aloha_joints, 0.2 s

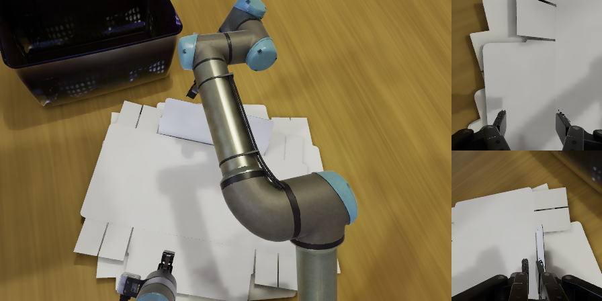R joints -79 -139 -39 -101 117 117, 761 -105 234, -21 41 -89, 92 -23 -32, 11. L joints -116 -69 -149 -28 94 81, 269 -20 133, 40 -11 -91, 87 -25 42, 62. Camera 136 -5 1114, 43 -18 -88, -8 -98 16
[-2.026, -1.204, -2.603, -0.494, 1.646, 1.416, 0.71, -1.377, -2.418, -0.678, -1.770, 2.035, 2.046, 0.13]

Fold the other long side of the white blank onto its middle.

[-2.068, -1.241, -2.598, -0.472, 1.663, 1.369, 0.71, -1.385, -2.423, -0.665, -1.797, 2.018, 2.030, 0.26]
